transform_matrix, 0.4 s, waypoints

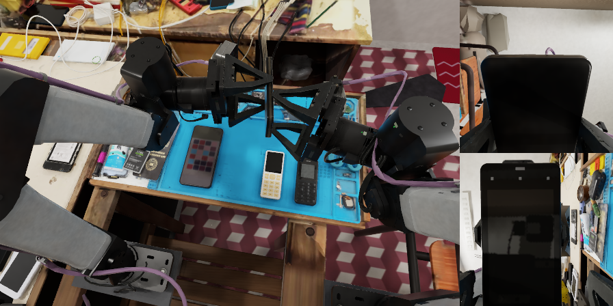R 278 -13 202, 29 96 -2, -5 0 -100, 85. L 313 16 207, 13 -99 -1, 3 0 100, 62. Camera 51 -2 560, 37 14 -92, 17 -98 -8
right matrix: 0.955 -0.048 0.292 0.278 -0.293 -0.004 0.956 -0.013 -0.045 -0.999 -0.017 0.202; gripper: 0.085
left matrix: 0.991 0.027 0.134 0.313 0.134 -0.002 -0.991 0.016 -0.027 1.000 -0.006 0.207; gripper: 0.062

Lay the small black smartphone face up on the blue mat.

right matrix: 0.954 -0.027 0.299 0.282 -0.299 0.004 0.954 -0.010 -0.027 -1.000 -0.005 0.208; gripper: 0.086
left matrix: 0.991 0.026 0.134 0.313 0.134 -0.002 -0.991 0.016 -0.025 1.000 -0.006 0.207; gripper: 0.048
